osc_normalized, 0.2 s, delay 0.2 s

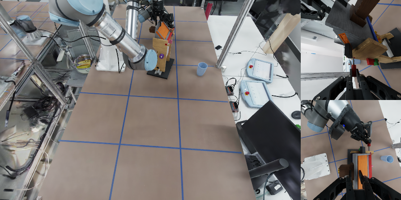R 411 -25 400, 5 7 -100, 97 -24 3, 29. L 527 87 313, 59 -68 -43, -48 13 -87, 17. Camera 414 -1141 1008, -3 58 -82, 100 6 0

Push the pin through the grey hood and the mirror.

[0.000, 0.000, 0.000, 0.000, 0.000, 0.000, 0.35, 0.001, -0.002, 0.000, 0.000, 0.000, 0.000, 0.99]
